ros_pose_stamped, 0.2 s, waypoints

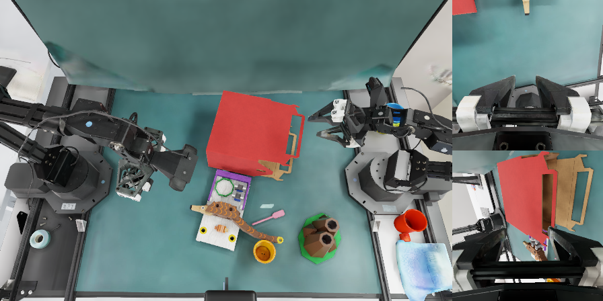R 87 -238 212, 27 77 -57, -18 -55 -82, 64. L -65 183 250, 0 2 -100, -96 28 0, 31. Camera -304 -1 906, 42 1 -91, 0 -100 -1
right_pose: {position: {x: 0.0873, y: -0.2376, z: 0.2116}, orientation: {x: -0.876, y: 0.143, z: -0.081, w: 0.454}}
right_gripper: {position: 0.0638}
left_pose: {position: {x: -0.0652, y: 0.1831, z: 0.2503}, orientation: {x: -0.599, y: 0.801, z: 0.007, w: 0.007}}
left_gripper: {position: 0.0309}

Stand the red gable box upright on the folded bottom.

right_pose: {position: {x: 0.0873, y: -0.2376, z: 0.1716}, orientation: {x: -0.842, y: 0.156, z: -0.089, w: 0.509}}
right_gripper: {position: 0.0652}
left_pose: {position: {x: -0.0662, y: 0.1757, z: 0.2523}, orientation: {x: -0.598, y: 0.801, z: -0.002, w: 0.006}}
left_gripper: {position: 0.0322}
